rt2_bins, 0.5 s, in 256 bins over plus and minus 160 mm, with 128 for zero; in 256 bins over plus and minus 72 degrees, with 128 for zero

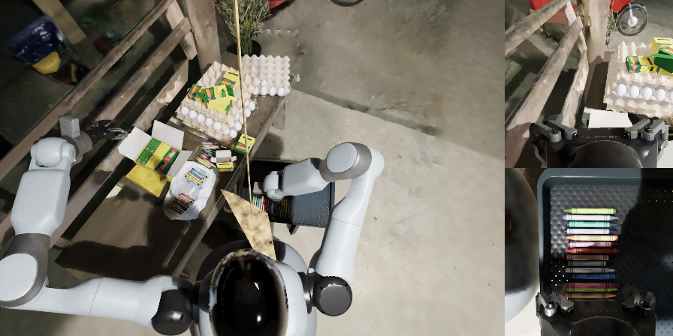R 379 -152 -52, 3 -9 -100, 97 -24 5, 84. L 655 439 321, 74 -33 -58, -40 -92 2, 102. Camera 6 -18 1156, 43 -3 -90, -10 -99 -2

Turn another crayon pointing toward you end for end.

0 129 127 118 128 128 128 54 128 128 128 128 128 128 0
